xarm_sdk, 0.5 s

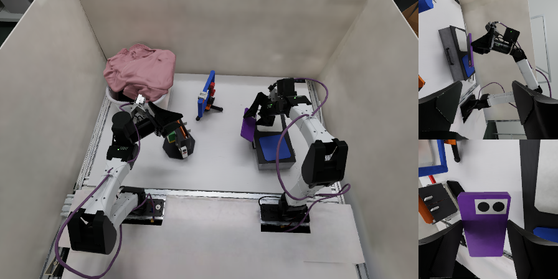R 366 -158 178, 40 52 -76, -11 -79 -60, 68. L 257 145 301, 66 -75 -5, -16 -20 97, 82. Camera -200 26 988, 49 0 -87, 4 -100 2
right.set_servo_cartesian([365.9, -158.0, 177.7, -141.4, -14.9, -19.6])
right.set_gripper_position(670)
left.set_servo_cartesian([257.5, 145.4, 300.6, 92.8, -14.5, 40.5])
left.set_gripper_position(808)

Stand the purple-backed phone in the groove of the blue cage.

right.set_servo_cartesian([367.1, -69.7, 242.7, -110.9, -11.9, -28.3])
right.set_gripper_position(509)
left.set_servo_cartesian([257.2, 145.4, 304.0, 92.2, -14.7, 40.6])
left.set_gripper_position(817)
